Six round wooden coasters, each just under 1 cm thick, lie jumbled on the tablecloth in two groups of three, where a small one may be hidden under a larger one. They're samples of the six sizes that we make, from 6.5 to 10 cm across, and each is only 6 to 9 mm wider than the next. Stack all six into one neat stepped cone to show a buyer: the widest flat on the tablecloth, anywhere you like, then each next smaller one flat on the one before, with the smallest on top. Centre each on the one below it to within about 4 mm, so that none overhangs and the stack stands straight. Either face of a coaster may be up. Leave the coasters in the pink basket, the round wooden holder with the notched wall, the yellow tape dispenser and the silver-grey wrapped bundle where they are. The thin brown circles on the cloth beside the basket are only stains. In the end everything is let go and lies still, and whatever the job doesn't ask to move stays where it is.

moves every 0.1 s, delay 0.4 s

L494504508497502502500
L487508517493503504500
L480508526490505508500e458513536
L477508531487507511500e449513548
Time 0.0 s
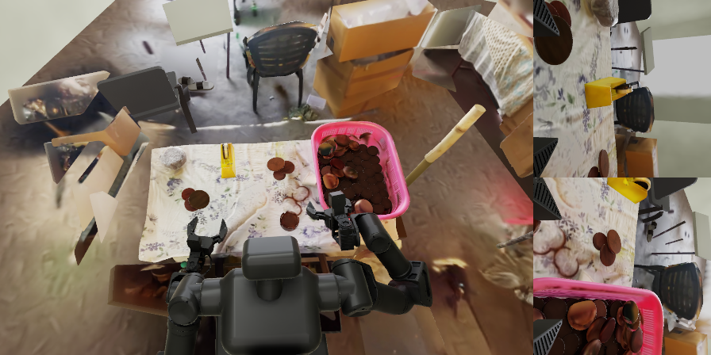C561 R557772376483562576597499523108e622770287 L441805371509527596600501491108e430779224

L475507533486508513500
L477505533486509512500
L476507532485509512500
L475508532485508513500
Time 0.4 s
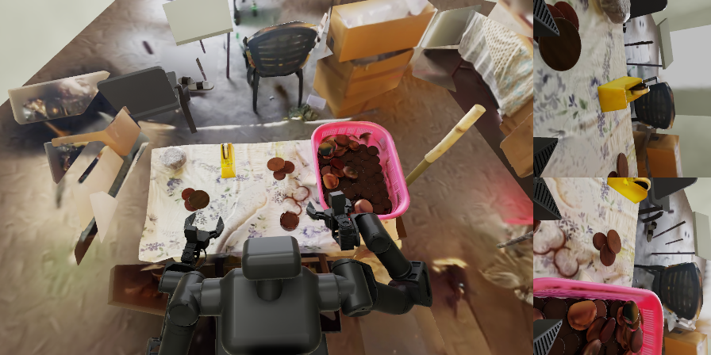C561 R557772376483562576597499523108e622770287 L436811377512541590599506484108e420783234

L476509533485508512500
L477510533486507511500
L479509528489505508500
L484508523492504506500
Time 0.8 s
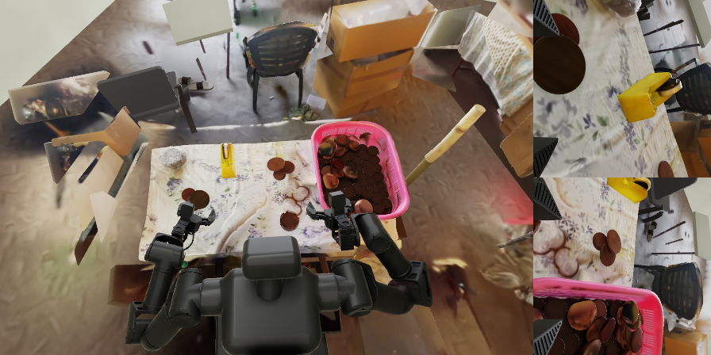C561 R557772376483562576597499523108e622770287 L427817389513563577593518469108e401783259

L490504512496502503500
L496501504
hold
hold
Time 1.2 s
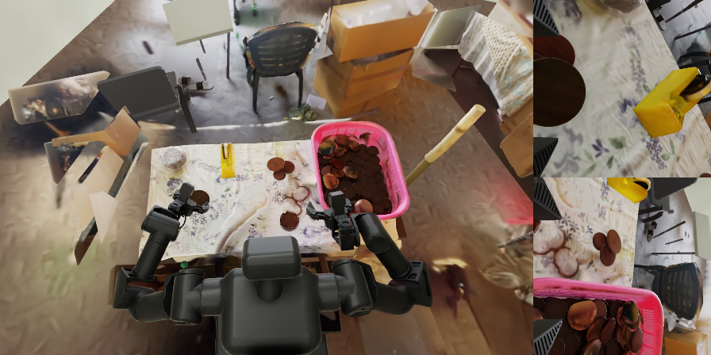C561 R557772376483562576597499523108e622770287 L419821401511577563587523457108e390776282

hold
L507509504
L513519509499500499500
L514523508
L508522507
L503518503
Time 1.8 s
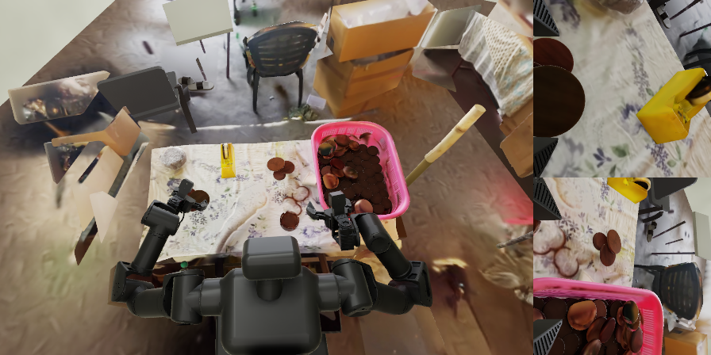C561 R557772376483562576597499523108e622770287 L417822403510579561586524455108e389774286

L499515501
L497508500
L499504499
hold
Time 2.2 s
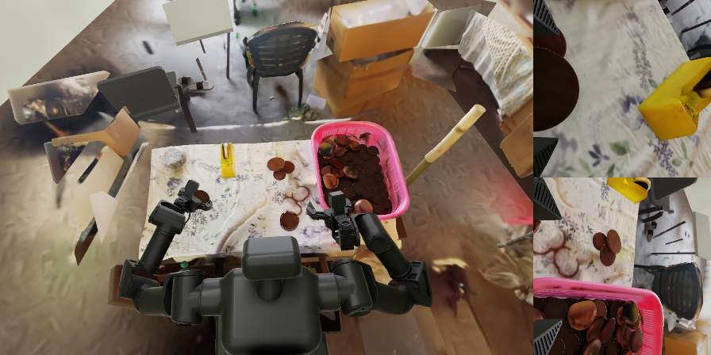C561 R557772376483562576597499523108e622770287 L422831406511579560586522455108e392777289

hold
hold
L500500500500500500460
L500500500500500500460
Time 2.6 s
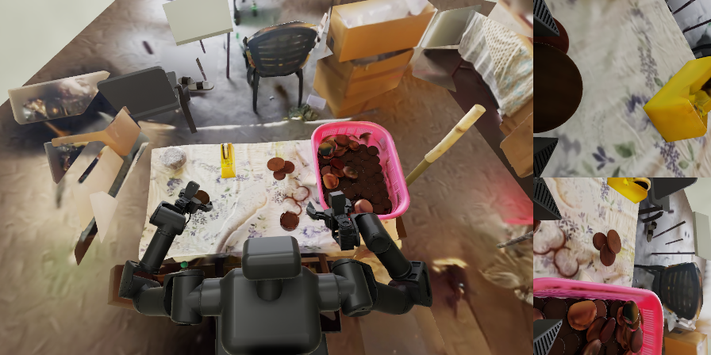C561 R557772376483562576597499523108e622770287 L421833406511579560587522455108e393777288

L500500500500500500460
L500500500500500500460
L500500500500500500460
L500500500500500500460
L501493500
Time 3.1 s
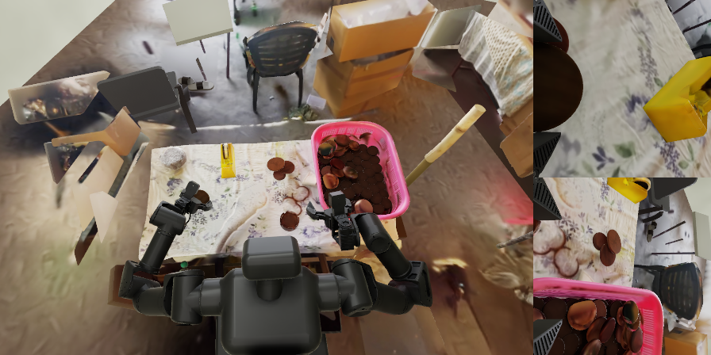C561 R557772376483562576597499523108e622770287 L421833406511579560587522455100e393777288

L501485500
L513480504500498498490
L524479508501497498490
L545485512502495495490
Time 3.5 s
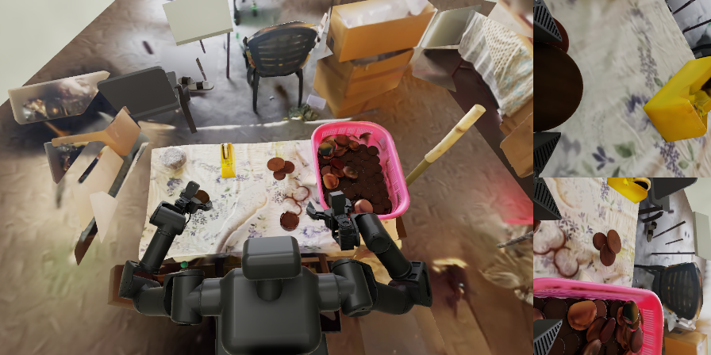C561 R557772376483562576597499523108e622770287 L421833406511579560587522455100e393777289

L555492514502493493490
L564498514501492491490
L564500515502490491490
L563503515502490490490
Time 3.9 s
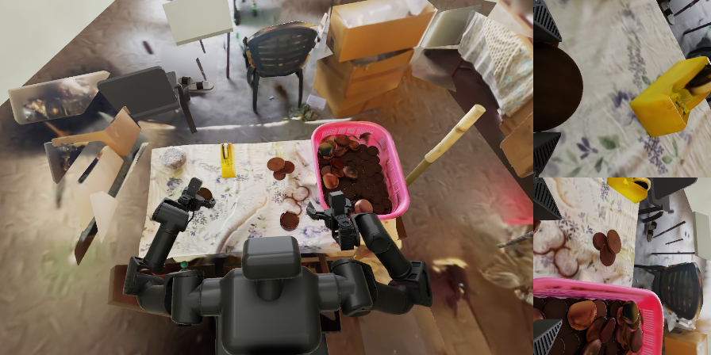C561 R557772376483562576597499523108e622770287 L427827407510579560589520459100e398780293

L559506513501491491490
L547510510500493494490e540508505
L541512508500495495490e525503503
L523515506500497497490
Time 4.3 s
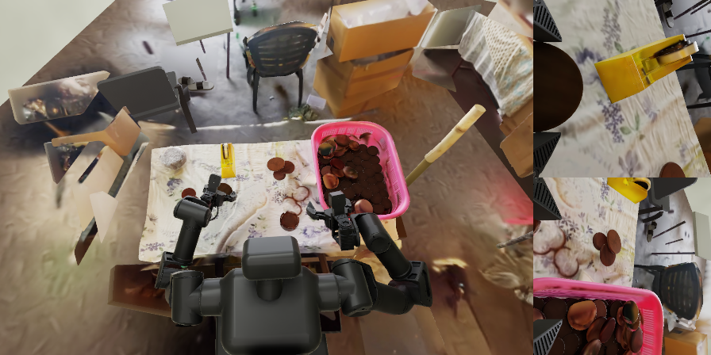C561 R557772376483562576597499523108e622770287 L452827413511576564595511472100e420792300

L517517503
L506516501
L503513499
L500507499e489499499
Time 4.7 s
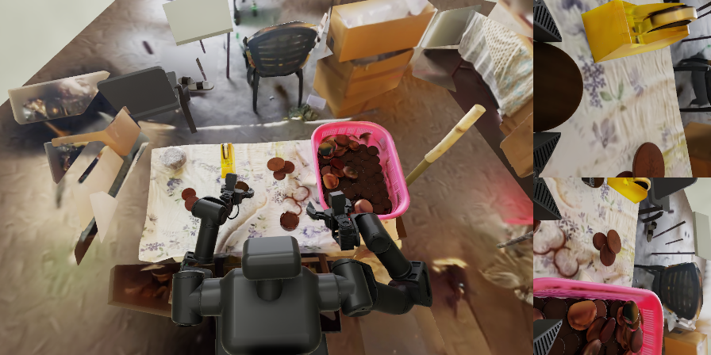C561 R557772376483562576597499523108e622770287 L470831417511575566598503481100e436796301

L499503499e489498500
L498503499
L498503499
L498503499
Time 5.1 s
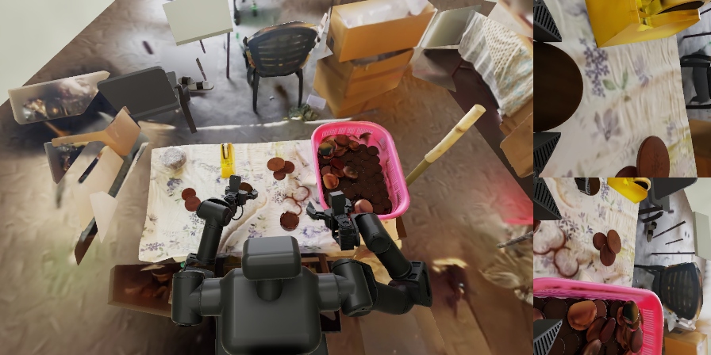C561 R557772376483562576597499523108e622770287 L474836418512575566598501481100e438796301

L498503499
L498503499
L498503498
L498503498500499501514
L498503498500499501509
L499503498499500500507
hold
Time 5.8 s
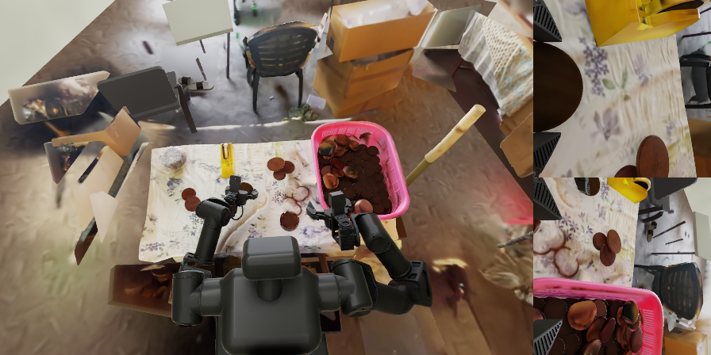C561 R557772376483562576597499523108e622770287 L474836418512574566598501481100e435796301

hold
hold
hold
hold
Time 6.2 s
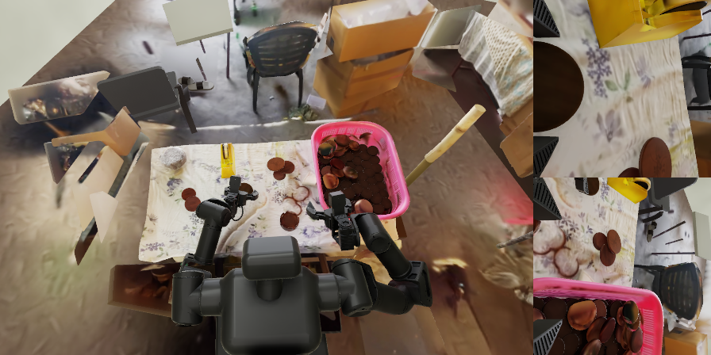C561 R557772376483562576597499523108e621770288 L473837418511575566598502482107e435796301

R492506509 L500492500
R484511518500499499500 L500485500
R473518528499498499500e500492534 L494474500502498500500
R467522536499497498500e494493543 L487471496502497500500e492498502
R462527540498496497500 L472475489503495500500e483500491
R459526543498496497500 L455480485503492502500
R457526544499496498500 L448489479503490501500
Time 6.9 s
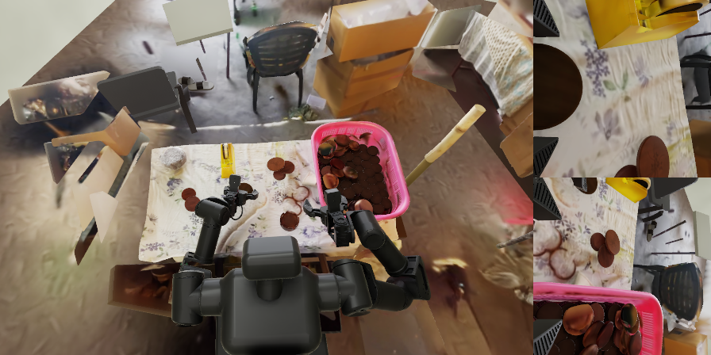C561 R553775381483562576597499522108e620770293 L473833417511575565598502482107e435796301

R458525544499496498500 L445492478504489500500e474503464
R461528544498496497500 L442497476504488501500e470500460
R463528546499496497500 L441497476504488502500
R468530548499496497500 L444498475504489501500
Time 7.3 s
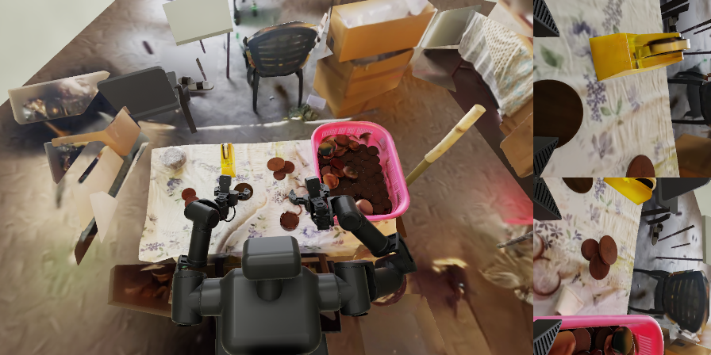C561 R539786398483564575596495526108e612772310 L460824412505573568599503490107e431796297

R472531548498497497500 L443497475504488501500
R478533550498497497500 L447498476503490501500
R480534551499497497500 L451498479503492501500e484492467
R487533548499498497500 L461498484502494501500
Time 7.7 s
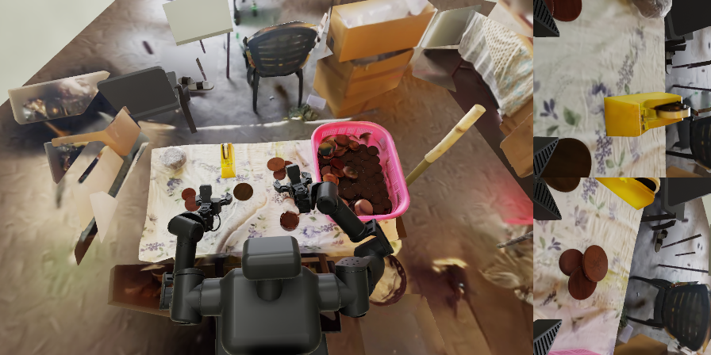C561 R524798417481566573595492532108e597775324 L438822404493569572600503506107e422797282

R488531544499498497500 L471499486501496500500
R493524535 L486498493
R494518527 L495499497
R496509514
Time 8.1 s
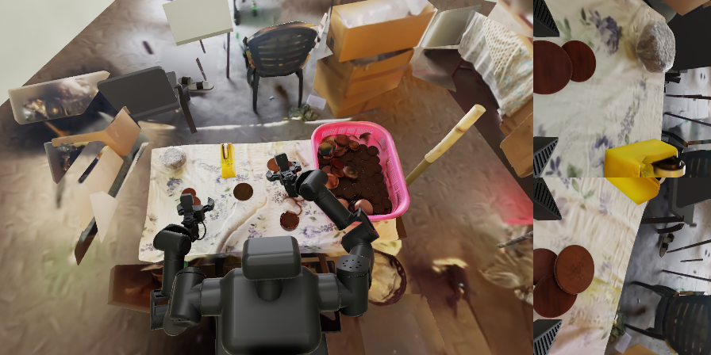C561 R516812437481568571593489536108e585771335 L417821395483565574598504519107e416795269

R498502504
hold
hold
hold
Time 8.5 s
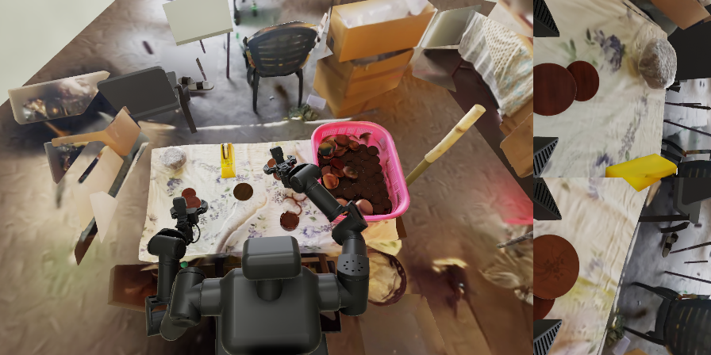C561 R513821450481569570592487537108e576767341 L412820393481565574598503522107e415794265

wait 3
R497509508498500501500
R493517517497500502500
R495521516497501502500
R497521511
R501519504
R502516499
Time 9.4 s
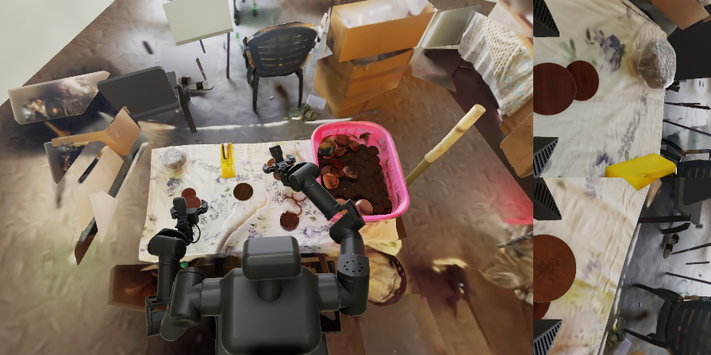C561 R512824453480570569592489538108e573766342 L412820393481565574598503522107e415794264

R501509499
R501505498
hold
hold
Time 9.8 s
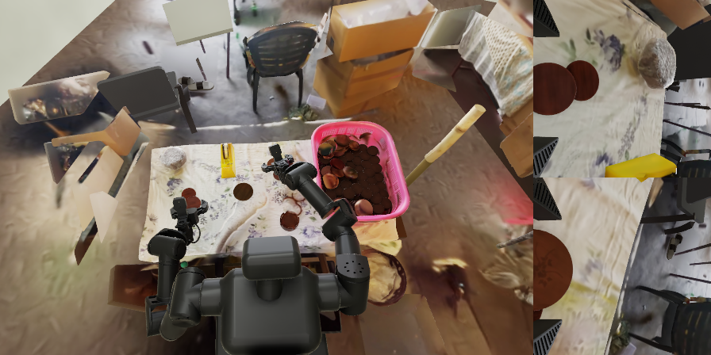C561 R511831457480571568592491537108e567765344 L412820393481565574598503522107e415794264

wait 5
R501501500500500500460
R500502500500500500460
R500502500500500500460
R500502500500500500460
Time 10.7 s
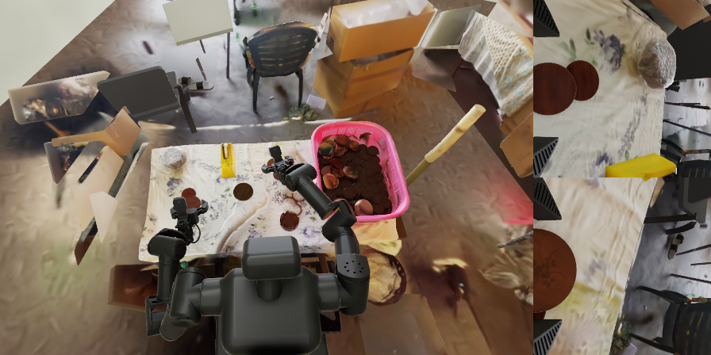C561 R511832457480571568592491537108e567765344 L412820393481565574598503522107e415794264

R500494499500500500460
R499486499500499500460
R493480490501499501490
R488478481502498502490
